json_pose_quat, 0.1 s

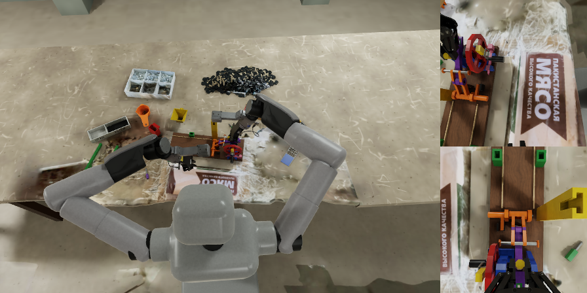R 484 -88 114, 6 36 -93, 99 -17 0, 12. L 356 82 125, 17 -40 -90, -98 2 -19, 10. Camera -122 -22 1145, 48 -1 -88, -5 -100 -1
{"right": {"position": [0.484, -0.088, 0.114], "rotation": [0.119, -0.751, -0.634, -0.140], "gripper": 0.012}, "left": {"position": [0.356, 0.082, 0.125], "rotation": [0.076, 0.668, -0.711, 0.207], "gripper": 0.010}}

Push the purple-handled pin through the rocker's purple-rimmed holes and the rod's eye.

{"right": {"rotation": [0.120, -0.751, -0.634, -0.140], "gripper": 0.000}, "left": {"position": [0.357, 0.129, 0.127], "rotation": [0.064, 0.589, -0.785, 0.183], "gripper": 0.018}}
